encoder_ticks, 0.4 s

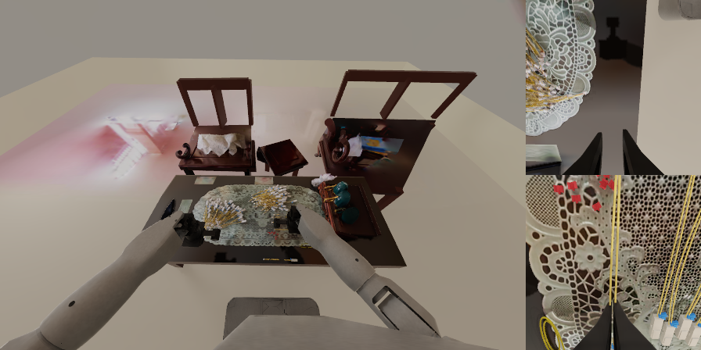R joints -12 -19 39 80 60 -31 77, 480 -102 42, 0 0 -100, 100 0 0, 2. L joints -8 53 -20 -111 -41 27 80, 377 337 174, -1 0 -100, -100 2 1, 17. Torso joints -415. Base. Camera 158 59 914, 63 0 -78, 1 -100 0
1906,1827,2488,2962,2733,1690,2923,2,1958,2647,1822,785,1576,2358,2962,17,-415,0,0,2048

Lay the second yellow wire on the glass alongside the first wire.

1909,1825,2488,2965,2738,1681,2924,0,1958,2647,1822,785,1576,2358,2962,18,-415,0,0,2048
